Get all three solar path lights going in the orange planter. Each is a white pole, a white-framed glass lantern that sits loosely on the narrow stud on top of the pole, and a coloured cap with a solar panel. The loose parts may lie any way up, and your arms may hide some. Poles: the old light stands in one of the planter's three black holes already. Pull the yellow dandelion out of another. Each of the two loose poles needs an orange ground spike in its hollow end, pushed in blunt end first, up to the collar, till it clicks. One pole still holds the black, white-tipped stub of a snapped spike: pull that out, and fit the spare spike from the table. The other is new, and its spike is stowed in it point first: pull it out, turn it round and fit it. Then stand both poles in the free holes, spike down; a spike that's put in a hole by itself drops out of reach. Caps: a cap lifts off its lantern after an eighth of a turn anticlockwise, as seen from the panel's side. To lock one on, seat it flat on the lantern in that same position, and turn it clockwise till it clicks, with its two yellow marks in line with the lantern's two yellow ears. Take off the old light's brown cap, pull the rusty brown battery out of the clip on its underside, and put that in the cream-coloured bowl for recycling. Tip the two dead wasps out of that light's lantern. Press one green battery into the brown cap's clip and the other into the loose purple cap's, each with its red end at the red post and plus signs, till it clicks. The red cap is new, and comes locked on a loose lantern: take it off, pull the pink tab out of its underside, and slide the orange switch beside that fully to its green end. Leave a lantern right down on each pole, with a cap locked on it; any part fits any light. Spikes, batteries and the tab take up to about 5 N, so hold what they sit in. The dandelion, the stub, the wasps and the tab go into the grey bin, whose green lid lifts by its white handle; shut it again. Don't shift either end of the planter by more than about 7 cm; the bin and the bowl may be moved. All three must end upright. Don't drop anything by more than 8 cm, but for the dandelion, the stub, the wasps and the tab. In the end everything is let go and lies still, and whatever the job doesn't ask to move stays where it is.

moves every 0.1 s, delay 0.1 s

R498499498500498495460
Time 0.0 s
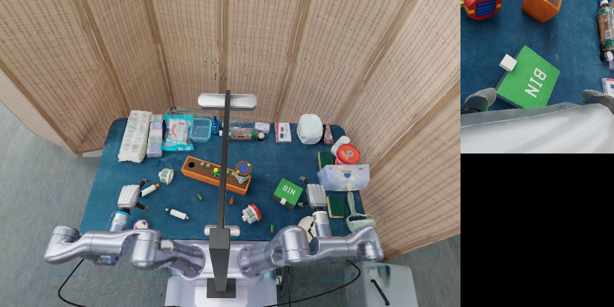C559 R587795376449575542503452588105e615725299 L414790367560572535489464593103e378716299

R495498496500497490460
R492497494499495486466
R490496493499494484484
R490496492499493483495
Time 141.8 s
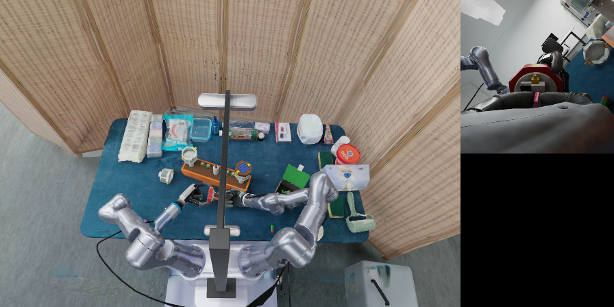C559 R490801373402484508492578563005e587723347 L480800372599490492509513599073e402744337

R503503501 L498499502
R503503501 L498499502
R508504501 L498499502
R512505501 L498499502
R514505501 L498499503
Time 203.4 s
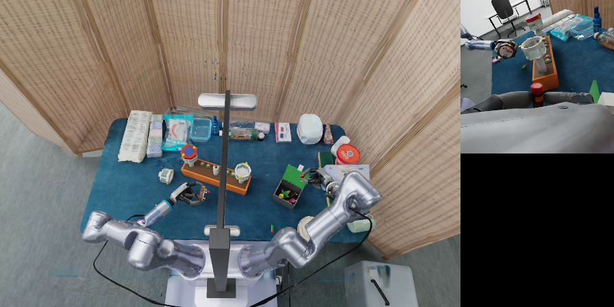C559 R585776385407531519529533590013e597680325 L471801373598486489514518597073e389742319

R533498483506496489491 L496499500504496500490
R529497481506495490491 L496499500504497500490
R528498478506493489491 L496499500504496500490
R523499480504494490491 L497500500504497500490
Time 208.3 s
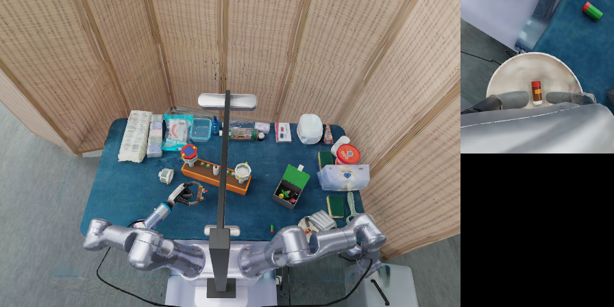C559 R599818340468594486449496586021e615718308 L468800373599487494507510599073e389746314

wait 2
R500488500 L506493499
R499476500 L513486499
R485478502500493500500 L515486500
R470487504501487499500 L513492500
R472493503501489500500 L509496500
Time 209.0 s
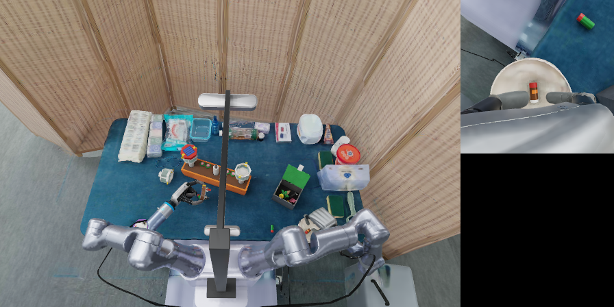C559 R596811341470594484444496583021e614712311 L473797372599487494507510599073e389745314

R473498501500489500500 L508500500
R469502502500486498500 L508504500
R471501502500489500500 L507505500
R473504502500488500500 L505505500
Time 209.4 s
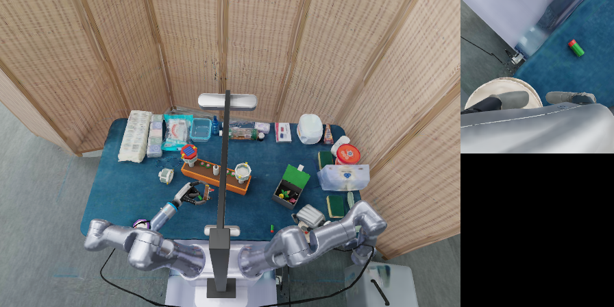C559 R584810342474595481431496572021e612710317 L476797372599487494507510599073e390747314

R469507503500484498500 L505505501
R465509503501482499500 L505505500
R469512503501483499500 L505505500
R475514502500484499500 L505506500
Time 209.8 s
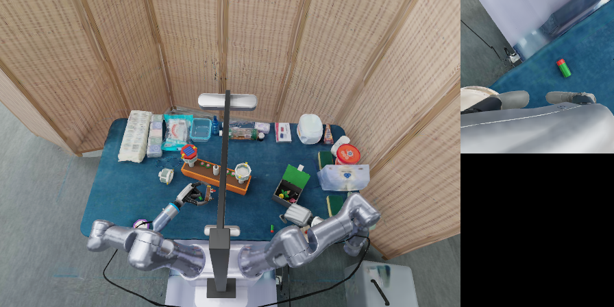C559 R572813344481595477417497556021e609711323 L478799372599487495507510599073e391749314

R478513503501485499500 L505506500
R482512502501486499500 L504503500
R485511501501487499500 L502501500
R492507501501492499500
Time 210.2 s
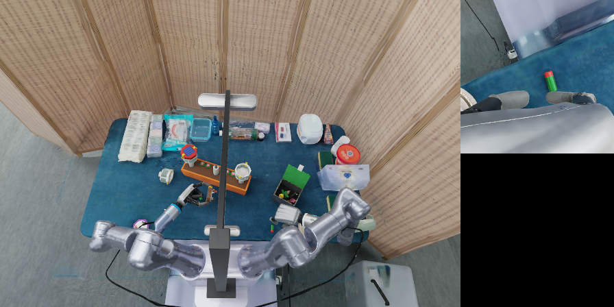C559 R564819345487596474407498538021e606715330 L479800372599487495507510599073e392751314

R493506500500492499500
R493507501500491499500
R494505500501493499500
R496504499501494499500
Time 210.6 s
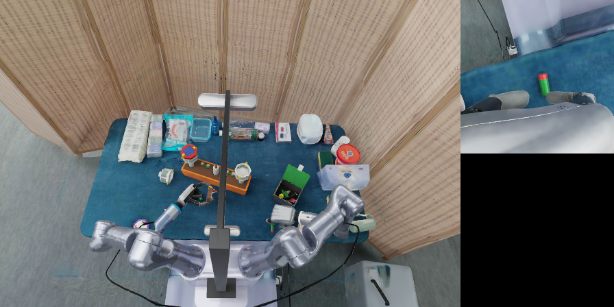C559 R561821345491596474404498527021e603717333 L480800372599487495507510599073e392751314

R496505499500494500500
R498504500500496500500
R497503500500495499500
R496504500500493499500
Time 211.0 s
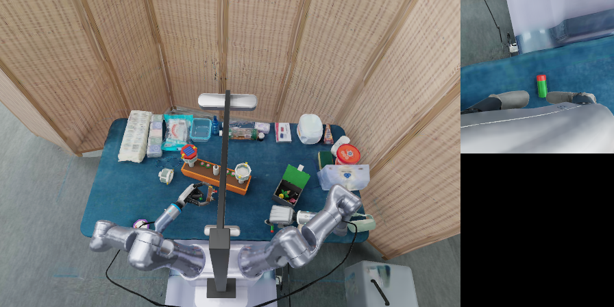C559 R560823345493596474402499521021e602719335 L480800372599487494507510599073e392751314

R496505500500492500500
R496505499500493500500
R497503499501495500500
R498501499
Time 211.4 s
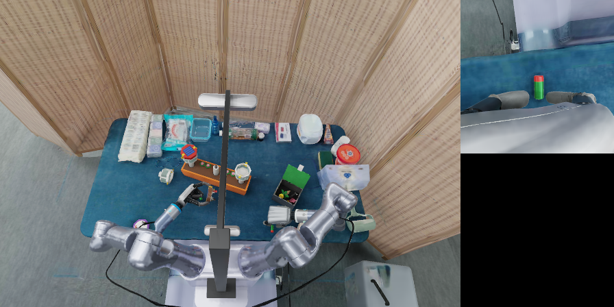C559 R558825346496596473401500512021e599720337 L480800372599487494507510599073e392751314

hold
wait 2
R499505498
R498510497
R499511497
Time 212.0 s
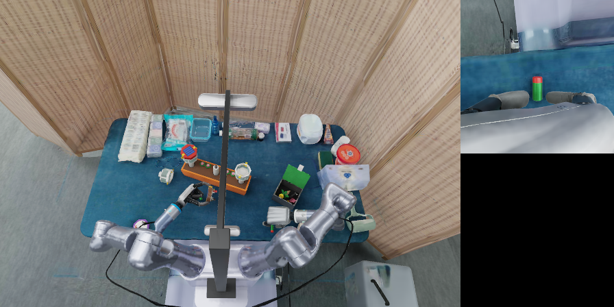C559 R558826345497596474401499510021e599722338 L480800372599487494507510599073e392751314

R500509499
R500508500
R500507500
R500506499
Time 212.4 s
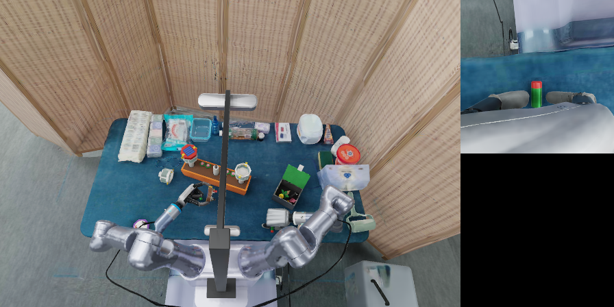C559 R557830344497596474400499510021e599725337 L480800372599487494507510599073e392751314

R500506499
R500506500
R501507500
R501504500
